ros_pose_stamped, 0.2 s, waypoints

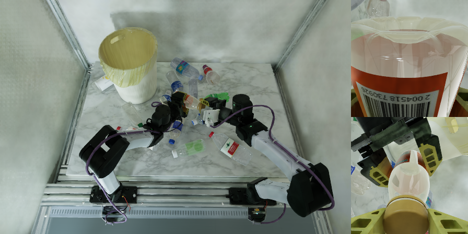R 328 -77 218, 55 75 -36, 60 -5 80, 38. L 384 -6 186, 80 -60 -10, 28 22 93, 55. Camera -119 47 953, 48 -1 -88, 1 -100 1
right_pose: {position: {x: 0.3281, y: -0.0767, z: 0.2175}, orientation: {x: 0.454, y: 0.690, z: 0.563, w: 0.025}}
right_gripper: {position: 0.0378}
left_pose: {position: {x: 0.3843, y: -0.0062, z: 0.1859}, orientation: {x: 0.596, y: 0.442, z: 0.191, w: 0.643}}
left_gripper: {position: 0.0551}

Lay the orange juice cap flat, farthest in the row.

right_pose: {position: {x: 0.3068, y: -0.1087, z: 0.2282}, orientation: {x: 0.430, y: 0.710, z: 0.555, w: 0.050}}
right_gripper: {position: 0.0000}
left_pose: {position: {x: 0.3828, y: -0.0082, z: 0.1879}, orientation: {x: 0.600, y: 0.438, z: 0.188, w: 0.643}}
left_gripper: {position: 0.0150}
